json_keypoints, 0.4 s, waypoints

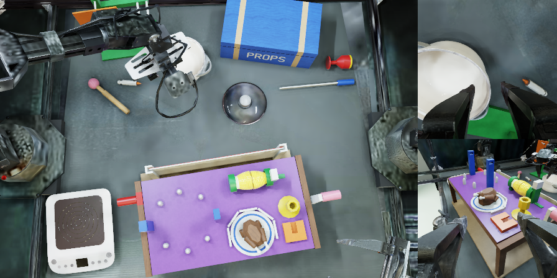R -241 -220 202, 34 94 -9, 94 -34 1, 63. L 208 128 56, 0 0 -100, -53 85 0, 33. Camera -163 12 949, 21 1 -98, -2 -100 -1
{"right": {"points": [-281.7, -331.9, 213.1, -279.9, -205.4, 201.8, -202.1, -233.6, 202.4]}, "left": {"points": [207.7, 127.7, 175.9, 193.5, 150.5, 56.0, 221.5, 105.5, 55.8]}}

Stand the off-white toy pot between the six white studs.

{"right": {"points": [-281.7, -331.9, 213.0, -280.0, -205.4, 201.8, -202.0, -233.6, 202.4]}, "left": {"points": [207.9, 128.1, 167.1, 194.6, 150.6, 47.1, 221.9, 106.5, 47.0]}}
